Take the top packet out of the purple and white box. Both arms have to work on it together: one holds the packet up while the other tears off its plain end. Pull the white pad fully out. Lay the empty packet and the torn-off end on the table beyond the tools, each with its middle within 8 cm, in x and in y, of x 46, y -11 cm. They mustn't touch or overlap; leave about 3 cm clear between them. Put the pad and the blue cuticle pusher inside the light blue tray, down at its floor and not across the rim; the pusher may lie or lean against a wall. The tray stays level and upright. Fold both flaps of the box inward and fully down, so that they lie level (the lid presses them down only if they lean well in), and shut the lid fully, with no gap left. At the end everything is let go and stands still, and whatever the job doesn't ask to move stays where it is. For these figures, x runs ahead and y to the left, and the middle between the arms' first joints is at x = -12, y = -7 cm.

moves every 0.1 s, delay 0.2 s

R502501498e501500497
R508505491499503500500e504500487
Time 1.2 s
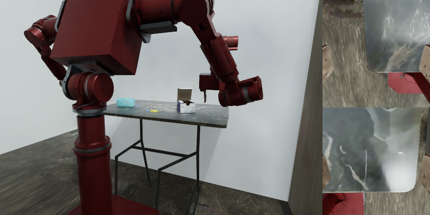C511 R566535473508597523591502460074e562521412 L378531556503600501592498461074e343513525

R517510481499506500500e507500473
R525513472499509499500e511498460
R531515463498511498500e514493450
R537513456497511497500e517487441
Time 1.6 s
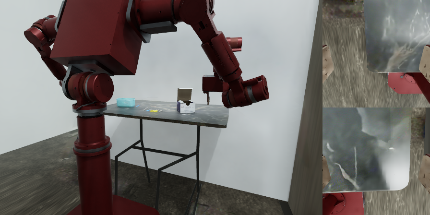C511 R571538467509597522589502454074e564520404 L378531556503600501592498461074e343513525

R542508450497512496500e519478435
R545502447498512494500e520468431
R544494448498510493500e521457432
R543486452498508492500e523446437
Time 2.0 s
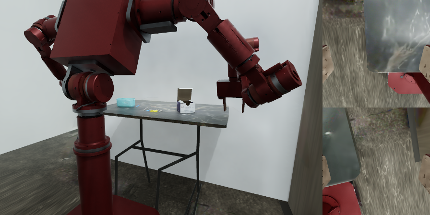C511 R590542446519597517578495438074e573510376 L378531556503600501592498461074e343513525

R540478460498505492500e524436446
R533472471499502492500e525429458
R525469484500500493500e526423470
R516470498499497495500e528422486
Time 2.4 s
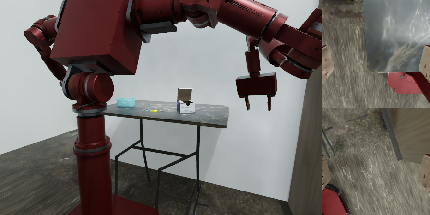C511 R607533430532594514571486431074e584485354 L378531556503600501592498461074e343513525

R506473511499494497500e528425502
R495478521500492500500e525429514
R483486528500491503500e523438524
R473494531500490505500e521448533
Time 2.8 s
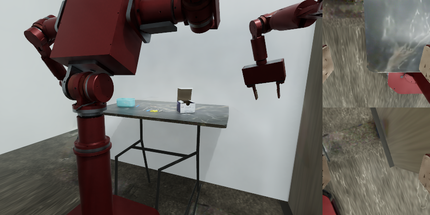C511 R610521434534592517575484436074e595454352 L378531556503600501592498461074e343513525

R466501530499490507500e518461537
R463503528500492508500e515469538
R463506524500493509500e512478536
R467506518499494508500e509485532
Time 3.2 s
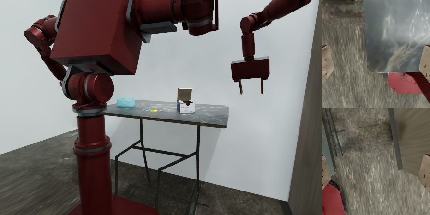C511 R596520448523595522584493447074e603435365 L378531556503600501592498461074e343513525

R474506512499496505500e507491525
R485504506499498503500e504496515
R495502501e501499505
R500500500
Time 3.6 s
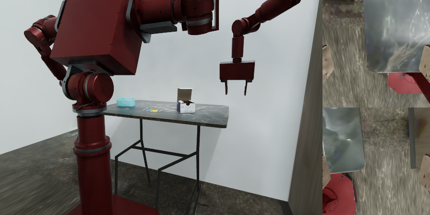C511 R585522453512597523588500453074e606429376 L378531556503600501592498461074e343513525

hold
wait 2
R496501506500498500500 L507500503501499500500
R491501513501496500500 L515500505
R480502528503492499484 L531499510503497499500
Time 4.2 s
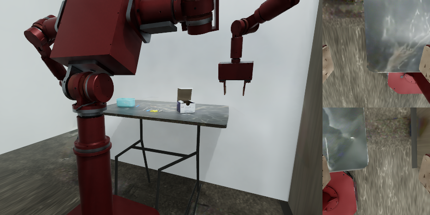C511 R584522454511597523589500454074e607428381 L379531556503600502592498462074e345512526

R470503541504488499484 L545499516505495499500e521490513
R463505548504485499481 L553499518505494499500e525486515
R461505553505484499484e495488572 L556499520505494499500
R459505554505483499481e490492569 L558498520506495499500
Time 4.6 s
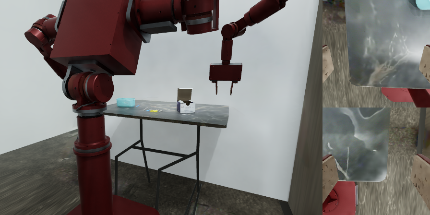C511 R574523468509595529594501466055e608424396 L393531562503600507594499467074e352510529

R459505554505483499484 L558498520506494499500
R459505553505484499480 L557498520506494499500
R459505553505484499483 L557498520506494499500
R462505549505485499487 L554498518505495499500
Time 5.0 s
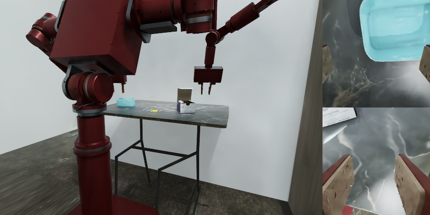C511 R555525494501592539600501494021e603423427 L421531572504599516597500477074e369503533

R465504545504487500490 L551498516505496499500
R476503531503491500491 L535498512504496499500
R486502518502495500493 L522498507502498499500
R494501508 L510499503e503492505
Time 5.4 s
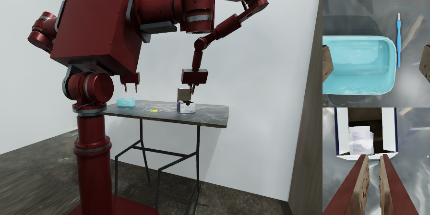C511 R540527514494589545599501513000e596426443 L443530578504597523599500484074e382496535

R498500502 L502499501e498496505
hold
hold
hold
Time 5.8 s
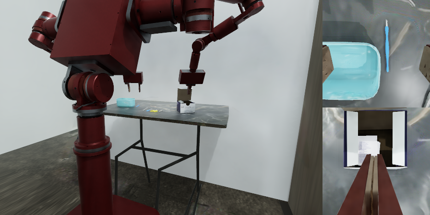C511 R539527515493589545599500515000e595427446 L445530579504597524599500485074e385493535

hold
R499504507499500499500 L504504499499499503489
R499508514498500499500 L508508498497498505489
R497505520497500500500 L511510496496498506480
R496502526 L511512496496498508482
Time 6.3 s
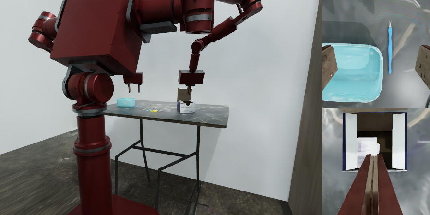C511 R539529518494590544599499515000e593428449 L445532579499598522599504487065e388490535

R494495528 L512515497495497508478e523476500
R494489529 L511517497495497508481e524474498
R495492531 L508524499496498507480
R495496532 L507531499497498506484
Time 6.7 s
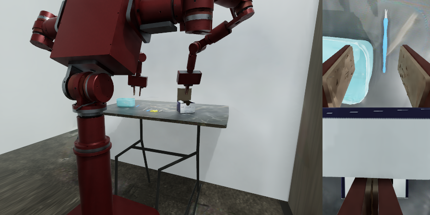C511 R537527531494591542599500515000e588431455 L450539578486598515598515491032e398483533

R495501529 L502526500498499504493
R495505527 L500519500
R496507521 L499510500
R496507517 L500502500
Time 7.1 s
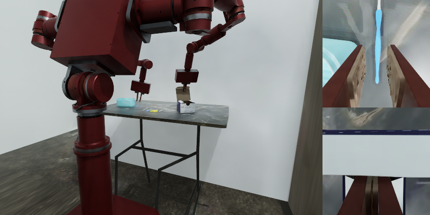C511 R535527544494590542599500515000e582434461 L452550578481597511597520491015e407477529

R497507514
R497506511
R500504497497500499500 Le498495505
R502503485494500499500 Le497495505
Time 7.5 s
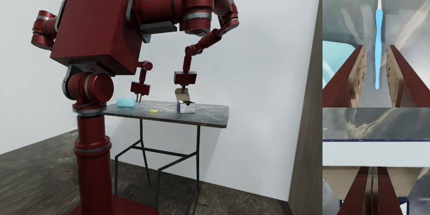C511 R534529550494590542599500515000e579437465 L451551578480597511597521491015e407477529

R506504467488500499500
R509505452483500498500
R509512454481500497500
R508519459479500496500
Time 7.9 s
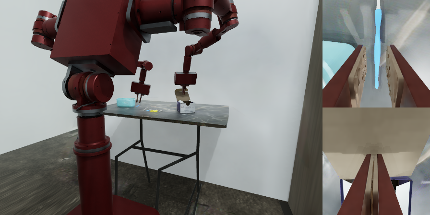C511 R536531537496597526599500515000e578437466 L452551578481597511597520491015e407477529

R505517472483500497500
R501512485489500499500
R500507493495500500500 Le498495504
R500502498 Le498495504
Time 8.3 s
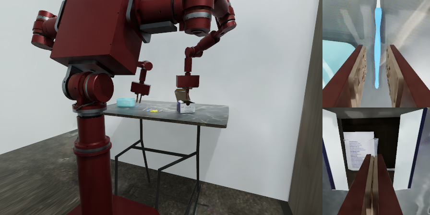C511 R539538524500600501599500515000e576439467 L451551577480597511597521491015e407476530

hold
hold
hold
hold
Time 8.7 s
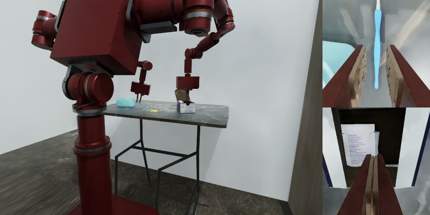C511 R539539524500600500599500515000e575440468 L452551578481597511597520491015e406475530

hold
hold
hold
hold
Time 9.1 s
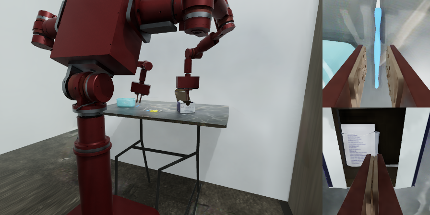C511 R539539524500600500599500515000e575440468 L452551577480597511597521491015e406475530

R496508500500502500500 L499505500
R492516500500505500500 L498510500
R490528499499505500500 L498513500
R489537499499504500500 L498515500
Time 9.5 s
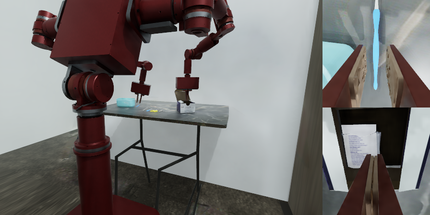C511 R537542524500600500599500512000e574443469 L451552578481597511597520491015e406476530

R493530499 L498512500
R498519499 L498509501
R500508500 L499505500
R499502499
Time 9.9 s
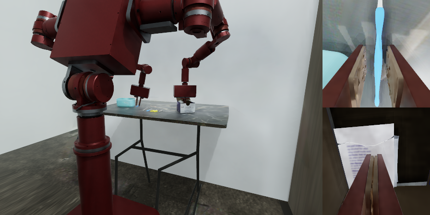C511 R535554524500600499600500508000e571450471 L450557579480597511597521491015e407477528

R503501501 L499501499499499501486
R508500503 L500499500500499500486e501495502
R509500502 L501500499e495499506
R508501502 L498501500
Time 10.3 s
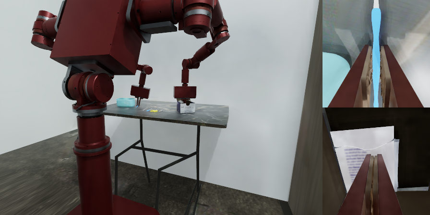C511 R535554524499600499600501509000e571450471 L451557578481598512598520491005e408476528

R505497501500500500514 L499493500
R500494500500500500507 L499486500e493494511
R498496500499500500507 L500471500
R496498500499501501510 L499458500
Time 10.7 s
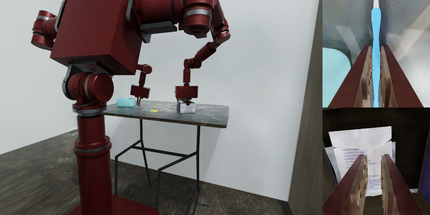C511 R538553525500600500600500508007e571450470 L451555578481598511598520491005e405475531

R497503499 L496463500499506500496
R499507499 L492472499499511499496
R500505500 L485485496498523498496e458503528
L478496494496534497496e448510527
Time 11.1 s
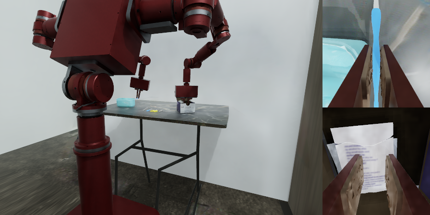C511 R537554524499600498600501508017e571450470 L450539577483598512597519483005e396473540

R500501500500494500500 L473500494495537496496
R500500500500488500500 L473501492495540496496
R500500500500477501500 L473501492495540496496
R500501500500466501500 L472501491495540496496
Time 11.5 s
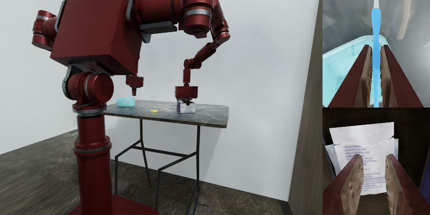C511 R537554525499600498599501517017e571451470 L441537575496599512571511431005e376476549

R500501500501462500500 L474501491495536496496
R501500500501460501500 L476502491495532497496
R501500501500461501500 L482502492497522498496
R500501501500462500500 L488502494498512499496e487505499
